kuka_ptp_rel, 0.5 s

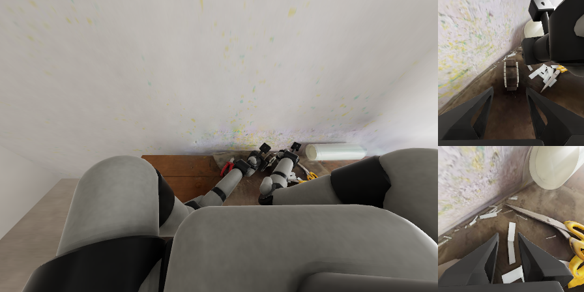R joints -2 -25 42 -88 -21 36 4, 548 -381 46, 52 -46 -72, -67 -74 -1, 35. L joints 3 -3 -41 -86 -13 25 -17, 509 -202 104, 50 -72 -49, -82 -57 -1, 59. Torso joints 418. Base. Camera 64 60 686, 69 0 -72, -1 -100 -1

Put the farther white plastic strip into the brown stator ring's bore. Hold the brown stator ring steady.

R: PTP_REL {A1 -0.02, A2 0.02, A3 0.00, A4 -0.13, A5 -0.08, A6 -0.15, A7 0.00}
R: GRIP(35.9)
L: PTP_REL {A1 0.00, A2 0.00, A3 0.00, A4 0.22, A5 0.00, A6 -0.05, A7 0.00}
L: GRIP(60.4)
SET_torso({t1 -4.9})
